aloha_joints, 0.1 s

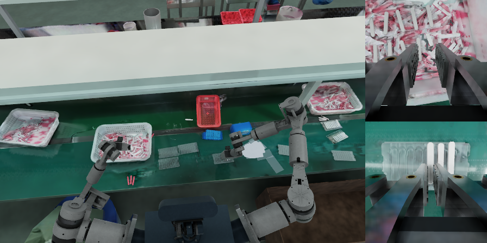R joints -10 59 -13 -105 55 57 99, 422 -277 31, 31 1 -95, 5 -100 0, 7. L joints 48 91 -77 -107 -17 113 -32, 503 320 121, 43 -8 -90, -18 -98 0, 21. Camera -144 17 1295, 56 -4 -83, -8 -100 -1
[0.840, 1.586, -1.340, -1.872, -0.303, 1.977, -0.564, 0.26, -0.171, 1.029, -0.225, -1.831, 0.964, 1.003, 1.735, 0.08]

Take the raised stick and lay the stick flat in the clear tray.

[0.867, 1.586, -1.362, -1.887, -0.275, 1.994, -0.587, 0.27, -0.171, 1.029, -0.225, -1.831, 0.964, 1.003, 1.735, 0.03]
